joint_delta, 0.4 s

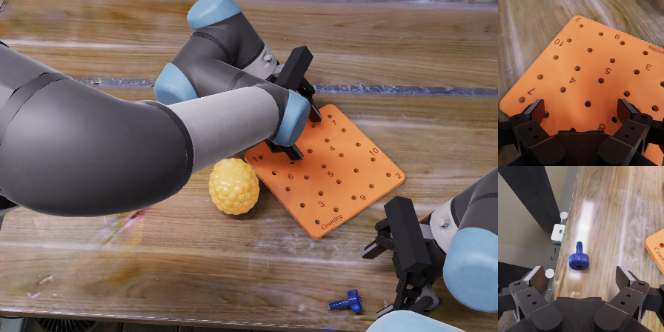R joints -210 -95 139 -115 -69 -133, 340 -187 74, -8 46 -88, 99 17 0, 85. L joints -207 -45 85 -134 -128 83, 628 -93 34, -23 -57 -79, -93 37 0, 85. Camera 6 -17 881, 55 2 -84, 4 -100 0

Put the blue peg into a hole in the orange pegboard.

R506513511474502506500
